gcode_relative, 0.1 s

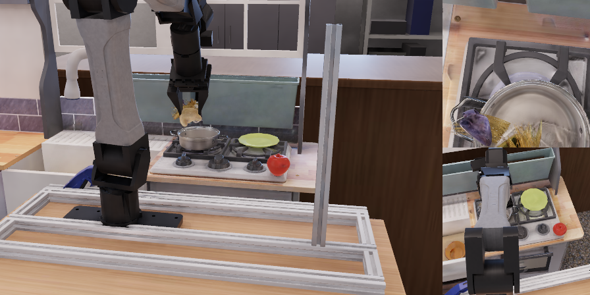R 310 -43 105, 46 5 -89, 12 -99 0, 34. Camera -677 -299 379, 93 17 -33, 18 -98 0

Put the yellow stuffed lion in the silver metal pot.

G91 G1 X0.0 Y0.0 Z0.0 A0.0 B0.0 C0.0 S23.4
